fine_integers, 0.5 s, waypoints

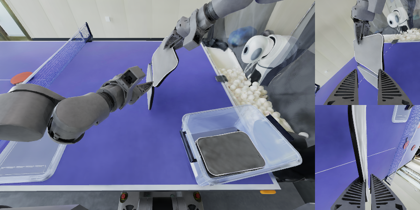R 673 -28 365, 47 54 -70, -7 81 58, 13. L 485 74 327, 87 -35 -34, -49 -68 -55, 59. Base. Head 0 49. Camera 50 25 650, 66 -1 -75, -1 -100 0
67327,-2797,36464,1155,25140,8256,1331,48492,7367,32662,-21553,11890,-17187,5911,0,0,0,-20,8469

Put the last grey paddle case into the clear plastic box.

67230,-6350,39007,6833,22752,6803,0,48194,6113,36091,-20894,13108,-17142,6018,-14,-6,-2,-16,8460
